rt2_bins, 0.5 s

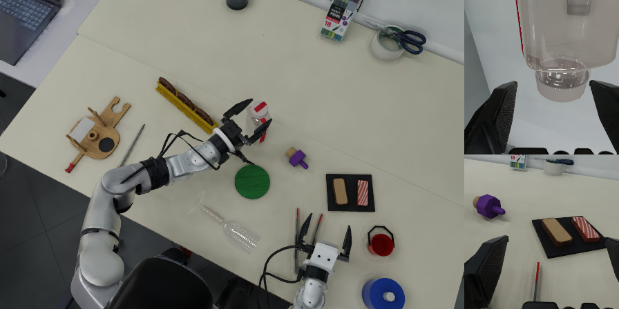R 319 -198 68, 99 10 -12, 12 -99 10, 82. L 461 55 162, 92 -38 9, 38 92 0, 59. Camera 106 -58 940, 29 14 -95, 45 -89 0

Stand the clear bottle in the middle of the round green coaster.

0 128 128 128 128 128 128 0 130 127 128 128 128 128 87
